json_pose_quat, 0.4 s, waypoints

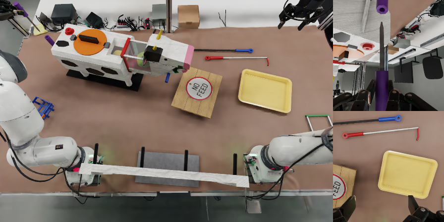R 533 -544 446, -8 5 -100, -7 -100 -4, 84. L 662 730 468, 38 -81 -44, 90 44 -2, 22. Camera -85 10 1040, 35 2 -94, 0 -100 -2
{"right": {"position": [0.533, -0.544, 0.446], "rotation": [0.023, -0.998, 0.032, 0.041], "gripper": 0.084}, "left": {"position": [0.662, 0.730, 0.468], "rotation": [0.445, 0.444, 0.722, -0.291], "gripper": 0.022}}

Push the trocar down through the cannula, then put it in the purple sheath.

{"left": {"position": [0.659, 0.726, 0.458], "rotation": [0.454, 0.439, 0.716, -0.297], "gripper": 0.000}}
